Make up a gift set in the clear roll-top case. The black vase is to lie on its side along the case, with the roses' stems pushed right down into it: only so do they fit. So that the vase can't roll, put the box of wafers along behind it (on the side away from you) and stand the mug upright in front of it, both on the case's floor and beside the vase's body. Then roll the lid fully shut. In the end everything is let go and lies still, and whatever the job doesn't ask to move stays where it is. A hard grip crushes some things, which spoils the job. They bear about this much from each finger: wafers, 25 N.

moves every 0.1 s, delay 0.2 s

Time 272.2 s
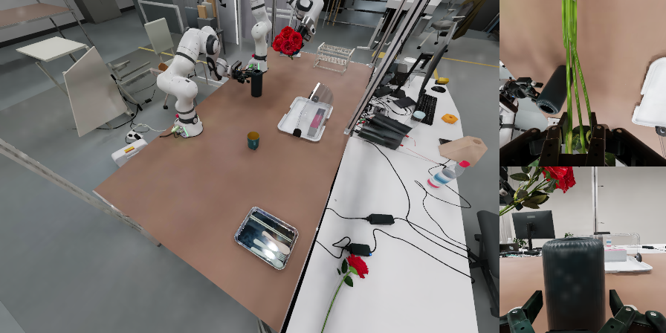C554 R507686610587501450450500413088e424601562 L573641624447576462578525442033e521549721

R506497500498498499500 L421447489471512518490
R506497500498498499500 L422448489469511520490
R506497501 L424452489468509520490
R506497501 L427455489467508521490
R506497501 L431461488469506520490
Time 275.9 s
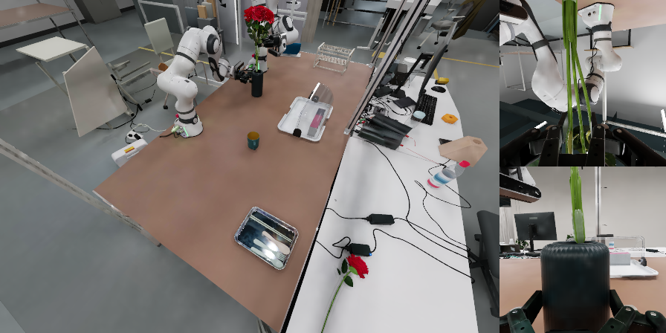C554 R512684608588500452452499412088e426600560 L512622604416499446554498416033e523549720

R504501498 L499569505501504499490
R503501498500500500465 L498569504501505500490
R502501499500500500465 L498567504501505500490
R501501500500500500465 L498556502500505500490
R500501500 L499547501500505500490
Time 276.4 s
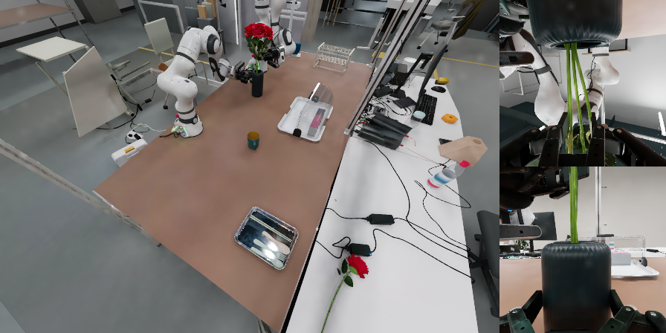C554 R513684607588500452452499412088e426600560 L512645605417500444556498417033e535551707

L499535501500506500490
L499527501500506500490
L499515502499506500536
L499508503499505500536
L499502504499505500536
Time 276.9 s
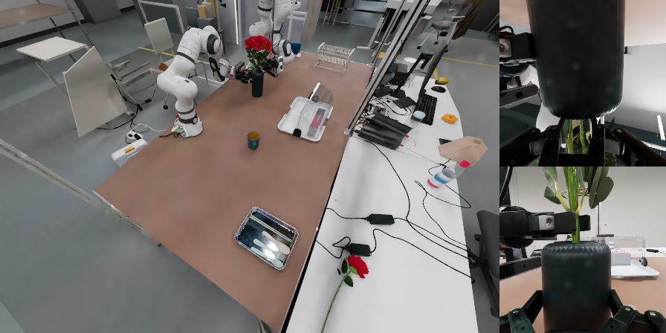C554 R513685607588500452452499412088e426600560 L512661604417500444556499417033e545556694

L499500505499505500527
L499499505499505499515
L498499505499505500500
L499499504499504500500
L500499503
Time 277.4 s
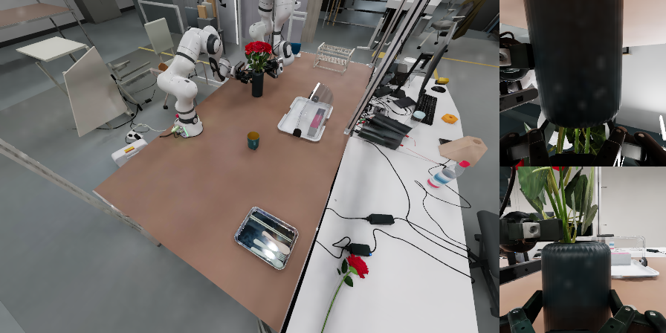C554 R513685607588500452452499412088e426600560 L511662604416500446554498416069e547557692

hold
hold
hold
hold
hold
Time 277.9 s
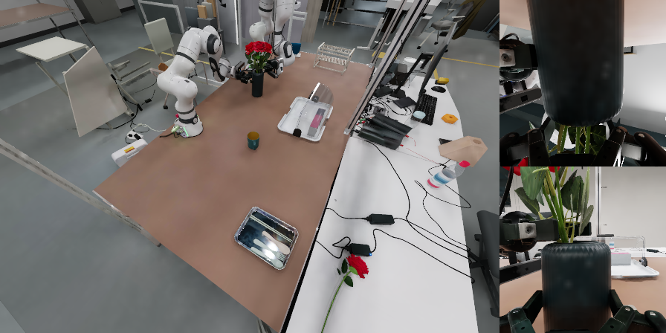C554 R513685607588500452452499412088e426600560 L512662605415500448552498415069e548557692

L510499506
L520498512
L541495522
L559493529
L576486531
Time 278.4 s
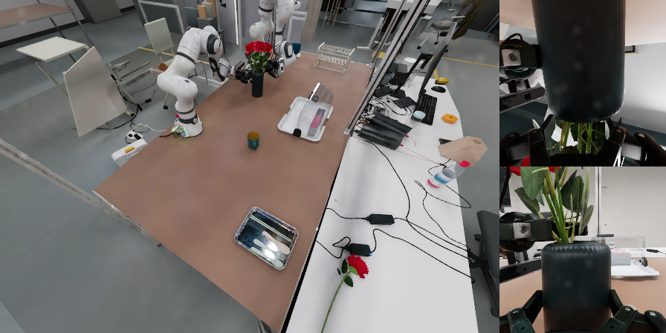C554 R513685607588500452452499412088e426600560 L514662607414499449551497414069e550558692

L585480530
R504492495498500500490 L588476526503496500519
R508483490496499501490 L588474523504495500519
R519475474488499504490 L586473522506492499519
R528467461482498506490 L585472521507490497506
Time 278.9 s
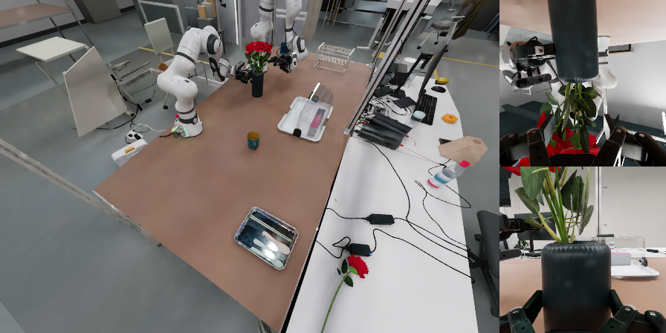C554 R514685607588500452452499412088e426599559 L543657620415499447553497415076e556558699

R535464448478497509490 L585471522509485494500
R538465441476496512490 L585468522511482491500
R537470437476495515490 L578466522513479488500
R534473436476494516490 L572466521515476486500
R531477438477494517490 L558469516515477485500
